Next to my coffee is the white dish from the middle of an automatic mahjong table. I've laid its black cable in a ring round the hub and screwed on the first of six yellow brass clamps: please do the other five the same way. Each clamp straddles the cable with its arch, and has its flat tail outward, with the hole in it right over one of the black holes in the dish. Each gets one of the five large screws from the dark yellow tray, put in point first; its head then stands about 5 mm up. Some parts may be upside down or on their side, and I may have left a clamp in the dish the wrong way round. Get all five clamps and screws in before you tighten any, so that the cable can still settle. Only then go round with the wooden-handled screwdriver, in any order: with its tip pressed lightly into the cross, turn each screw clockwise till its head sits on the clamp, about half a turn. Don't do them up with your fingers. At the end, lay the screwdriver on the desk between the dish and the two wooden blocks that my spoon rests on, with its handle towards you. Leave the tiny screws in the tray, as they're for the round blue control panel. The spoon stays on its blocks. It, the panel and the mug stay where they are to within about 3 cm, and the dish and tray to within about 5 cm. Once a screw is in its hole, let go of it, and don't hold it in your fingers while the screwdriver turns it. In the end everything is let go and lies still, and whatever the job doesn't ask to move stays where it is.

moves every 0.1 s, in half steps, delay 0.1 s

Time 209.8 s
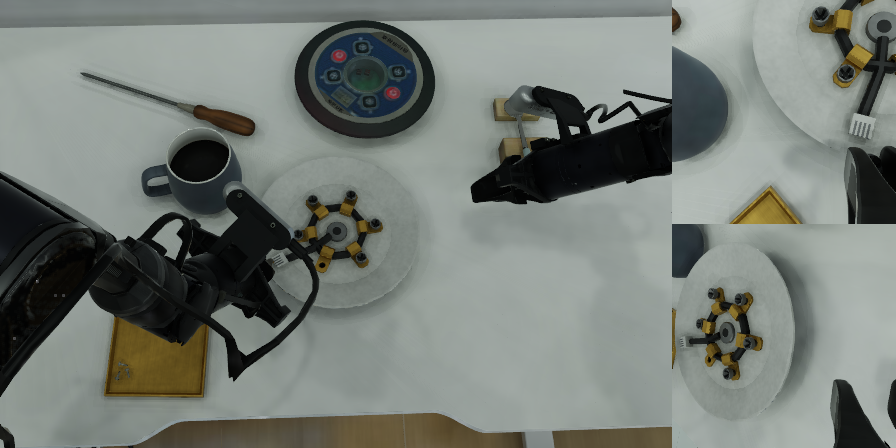C566 R549695349436576512575559531026 L486697328528581551577513438012

L539492508519454479490
L538492510523456480490
L540490514526456483490
L542486515529456482490
L540486514531458484490
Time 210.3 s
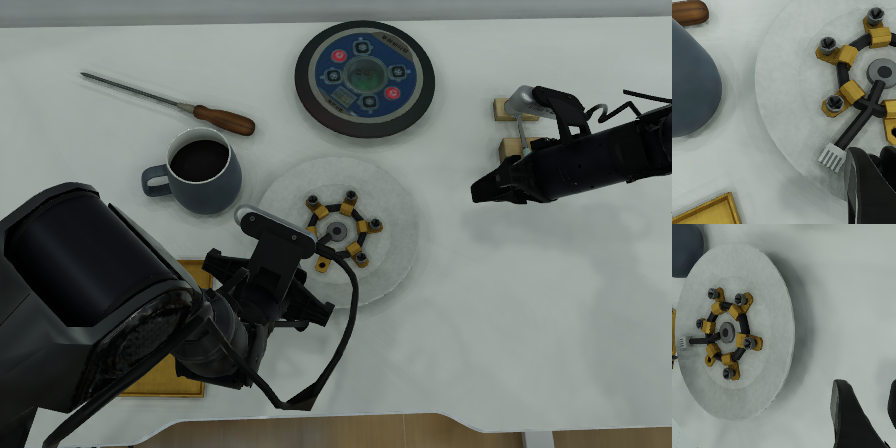C566 R549695349436576512575559531026 L492697329519572567592511462012

L537486511532458482490
L535486510532460482490
L534486509532460482490
L529486508529462482490
L521488506523472487490
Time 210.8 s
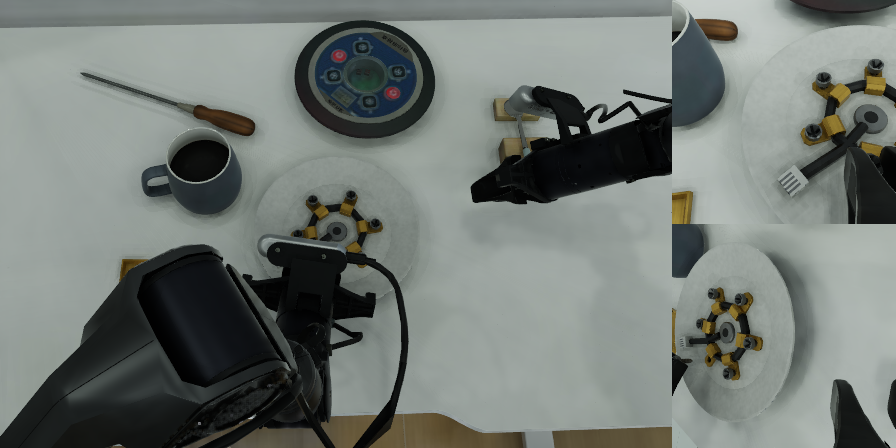C566 R549695349436576512575559531026 L500697331503553585600505493012

L513494503515482491490
L509502502511490493490
L509502502508494493490
L510504500507496495490
L510506500504498495490
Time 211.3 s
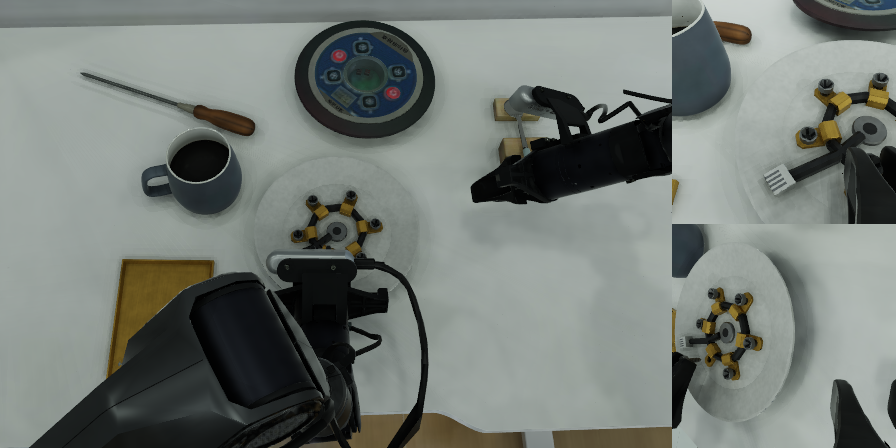C566 R549695349436576512575559531026 L500698331498548588600503501012

L510504500
L508498499
L510494500
L510492500
L510492500
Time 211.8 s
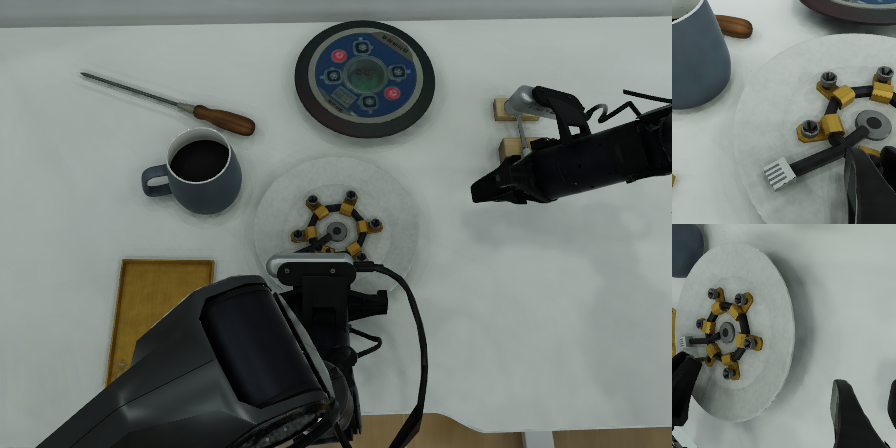C566 R549695349436576512575559531026 L500700331498548588600502502012

L510492500
L508492499
L506494499
L503496500
hold
hold
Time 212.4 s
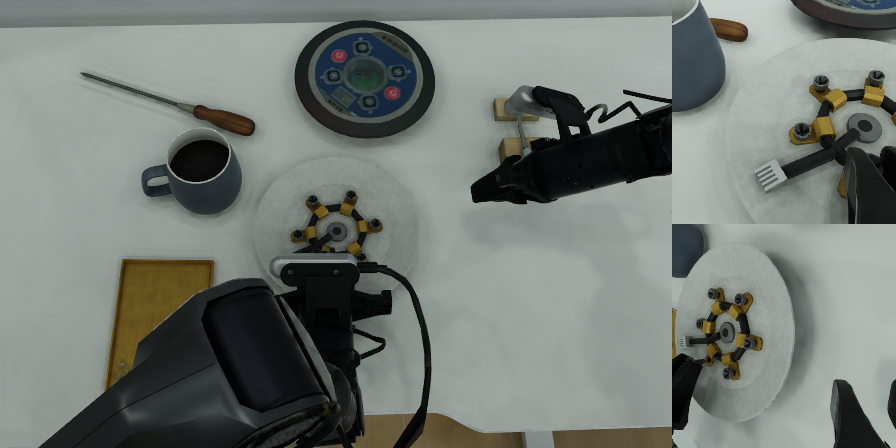C566 R549695349436576512575559531026 L501699331498547588600501502012

hold
L496500499
L491502498
L493504499
L493504499
L493504499
L493504499
L494504498
L494504498
L494504498
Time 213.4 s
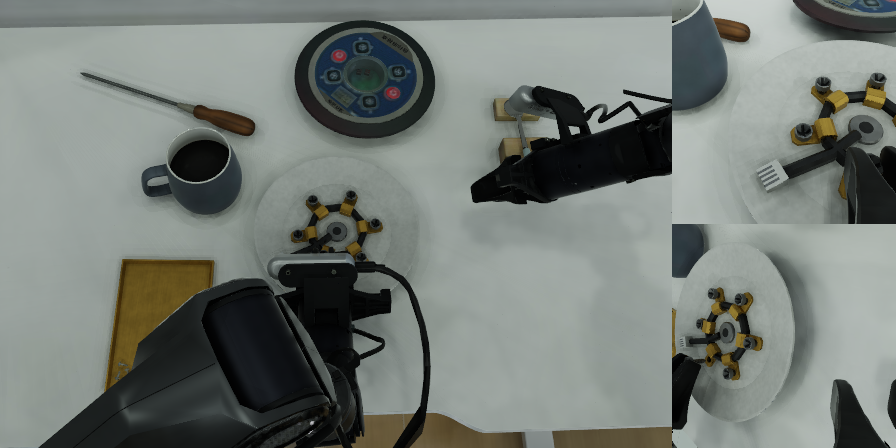C566 R549695349436576512575559531026 L501699331498546589600500502012

L496502499
hold
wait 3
L500504500
L500506500
L502508501
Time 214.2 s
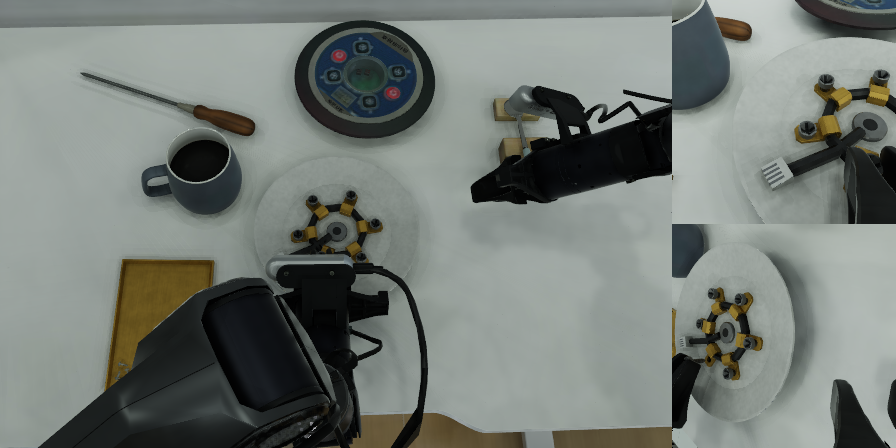C566 R549695349436576512575559531026 L500700331498547588600501502012

L503510500
L504508501
L506508502
L506512502
L504514501
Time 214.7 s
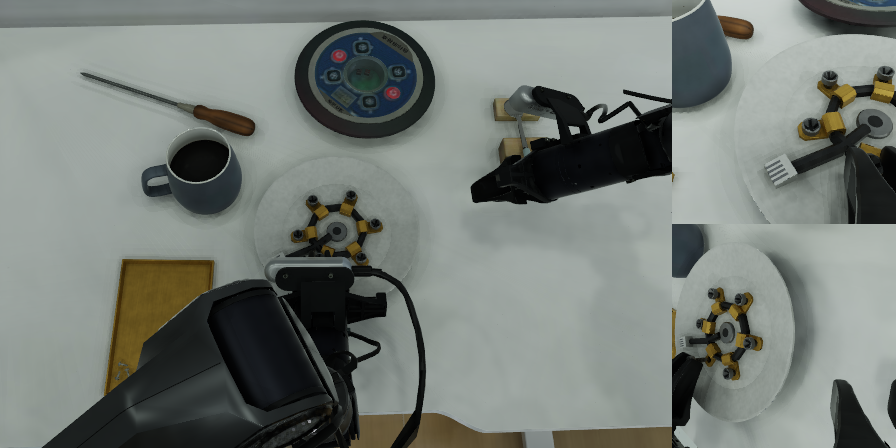C566 R549695349436576512575559531026 L500701331498546589600501502012

L504512501
L504506501
L503506500
L503504500
L503504500
L503504500
L503504500
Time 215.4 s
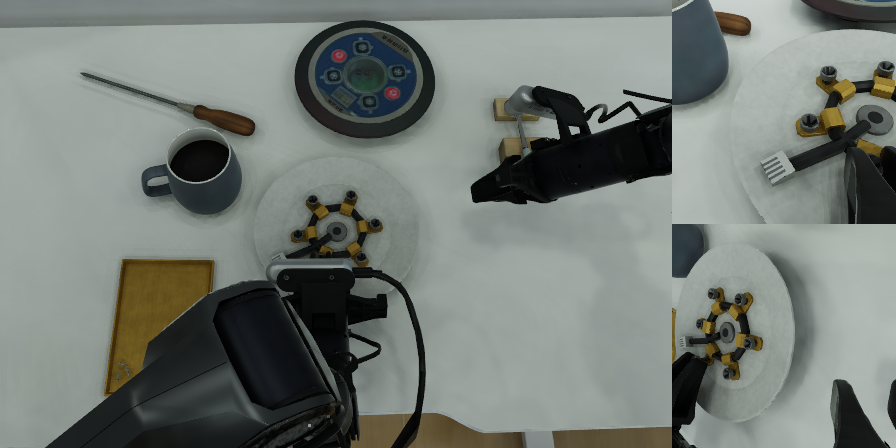C566 R549695349436576512575559531026 L500702331498546589600501502012

hold
hold
hold
hold
hold
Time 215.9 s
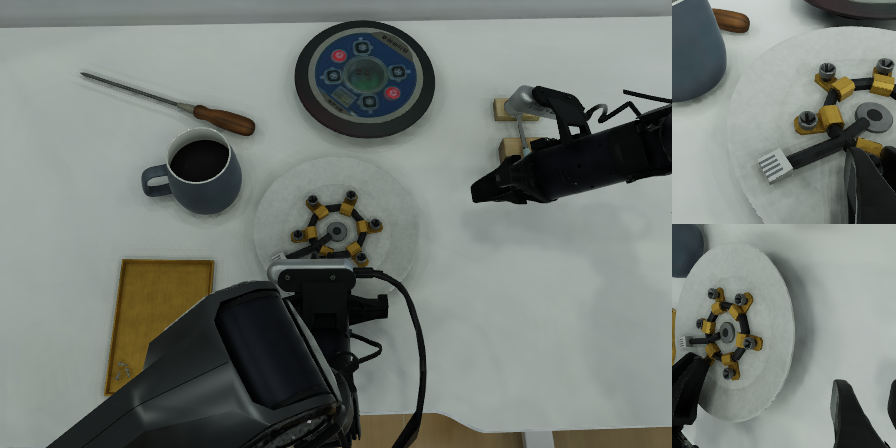C566 R549695349436576512575559531026 L501703331498547588600501502012

L500502500
L500504500
L500504500500500500514
L500502500500500500509
L500502500500500500505
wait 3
